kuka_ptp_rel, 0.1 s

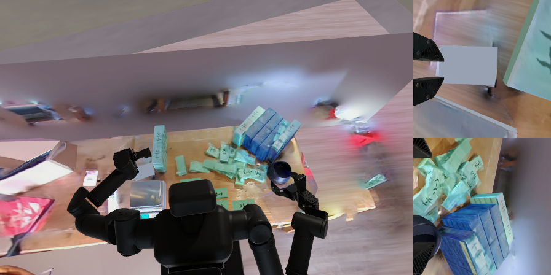R joints 50 -13 -60 -140 -24 38 56, 268 -440 285, 77 30 -56, 36 -93 0, 108. L joints -35 56 -53 -107 -24 61 -74, 421 348 115, 6 2 -100, -94 -33 -6, 25. Camera -121 -45 1503, 46 -3 -89, -7 -100 -1

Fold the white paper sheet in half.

L: PTP_REL {A1 0.08, A2 1.58, A3 0.92, A4 -0.86, A5 0.72, A6 -0.60, A7 -0.71}
L: GRIP(26.0)
